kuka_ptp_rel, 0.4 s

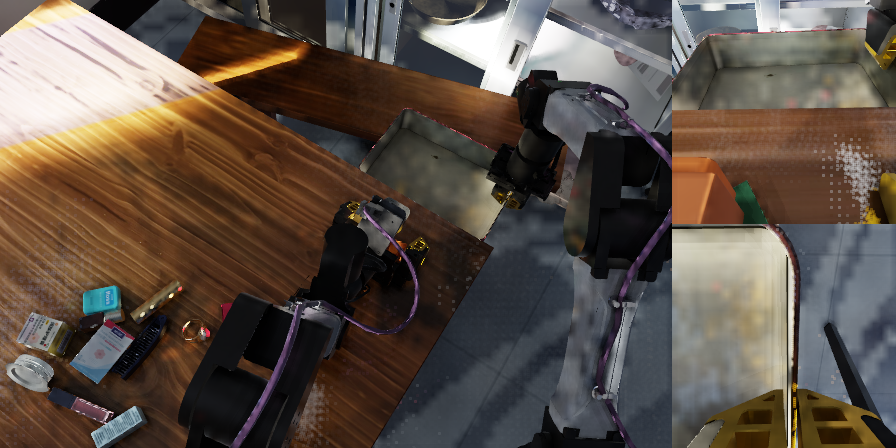R joints -23 139 104 -60 -3 29, 401 -392 -32, -6 8 -99, -79 -61 0, 2. L joints -42 135 66 47 12 5, 402 -171 11, 54 -75 -38, -81 -59 0, 93. Camera 70 39 812, 41 -15 -90, -33 -94 0

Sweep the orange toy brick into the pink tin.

R: PTP_REL {A1 0.00, A2 0.09, A3 0.13, A4 -0.04, A5 0.00, A6 0.00}
R: GRIP(0.0)
L: PTP_REL {A1 -0.99, A2 8.44, A3 18.58, A4 -10.35, A5 -0.51, A6 -0.23}
